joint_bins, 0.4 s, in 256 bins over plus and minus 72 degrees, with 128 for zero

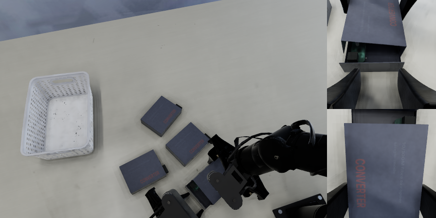R joints 35 82 -24 22 29 -101, 159 -155 30, 8 19 -98, 89 42 15, 74. L joints -82 109 -26 -18 -44 3, 108 -57 20, 34 -74 -58, -91 -42 0, 40. Camera 66 21 620, 45 -12 -88, -25 -97 0

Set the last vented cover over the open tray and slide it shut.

126 138 119 125 138 130 158 128 128 128 128 128 128 103
